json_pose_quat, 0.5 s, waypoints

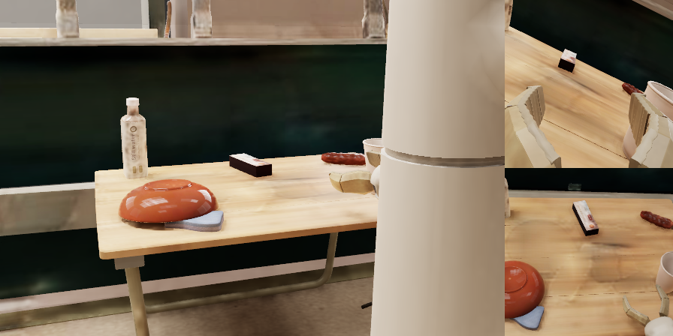R 445 -129 90, 99 15 2, 13 -90 42, 131. Camera -490 403 345, 92 -30 -24, -31 -95 0
{"arm": {"position": [0.445, -0.129, 0.090], "rotation": [0.102, 0.672, 0.201, 0.705], "gripper": 0.131}}

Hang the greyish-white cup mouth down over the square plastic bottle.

{"arm": {"position": [0.436, -0.250, 0.064], "rotation": [0.020, 0.726, -0.023, 0.687], "gripper": 0.132}}
